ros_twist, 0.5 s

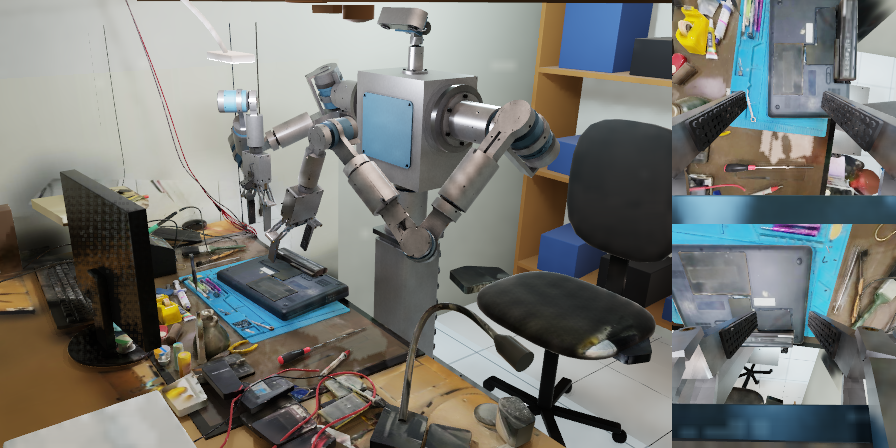R 335 -263 162, -1 0 -100, 12 -99 0, 67. L 389 -11 168, 2 -41 -91, -99 -13 3, 92. Camera 1094 1239 773, -53 -78 -34, -83 56 0

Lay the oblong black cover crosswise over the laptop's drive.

finished: true
